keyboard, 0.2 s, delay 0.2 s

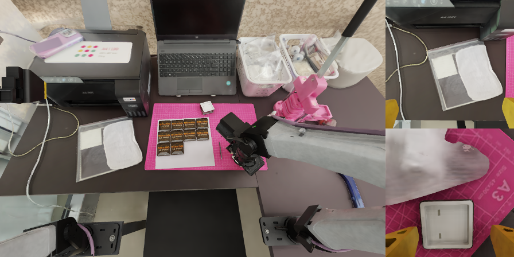R 189 533 171, 21 97 15, 61 -2 -79, 63. L -365 250 217, -3 88 47, 100 1 5, 94. Camera 562, 1 88 48, 100 -2 0

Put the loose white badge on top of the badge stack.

R> f2
